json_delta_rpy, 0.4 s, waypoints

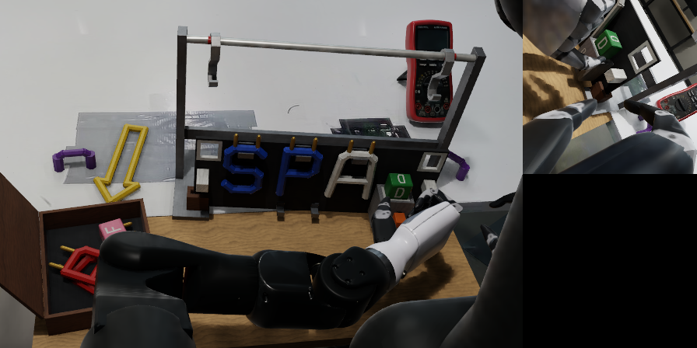R 393 -241 116, 76 55 -36, 61 -40 68, 25, tips -6 88 168, -6 138 177, -16 96 119, -34 97 119, -51 98 109. L 446 -149 94, 98 -12 -15, -12 -99 3, 46, tips -14 87 171, -15 154 177, 1 103 122, 22 107 121, 38 110 118. Camera -115 202 719, 70 -17 -70, -14 -98 10

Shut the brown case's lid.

{"right": {"position": {"x": -0.5, "y": 0.8, "z": 0.4}, "rotation": {"roll": -0.1, "pitch": 0.0, "yaw": 0.2}, "grip": 0.30, "thumb": {"thumb_x": 0.0, "thumb_y": 1.2, "thumb_z": -0.4}, "index": {"index_x": 0.0, "index_y": -1.3, "index_z": -0.3}}, "left": {"position": {"x": -25.5, "y": 104.7, "z": 30.0}, "rotation": {"roll": 0.5, "pitch": 0.2, "yaw": 1.0}, "grip": 0.55, "thumb": {"thumb_x": 0.1, "thumb_y": 0.9, "thumb_z": -0.1}}}
